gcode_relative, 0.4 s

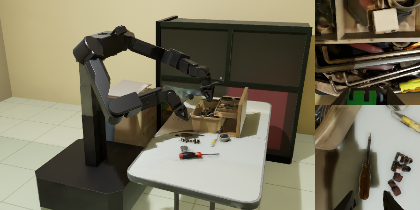R 498 -70 120, 46 28 -84, 52 -85 1, 31. L 577 213 148, 30 0 -95, -1 -100 0, 38. Camera 936 -1734 818, -32 88 -34, 94 34 0

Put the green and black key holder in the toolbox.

T1 G91 G1 X0.4 Y0.0 Z-0.3 A0.0 B0.0 C0.0 S32.3
T2 G91 G1 X-0.4 Y-0.4 Z0.0 A0.0 B0.0 C0.0 S31.0
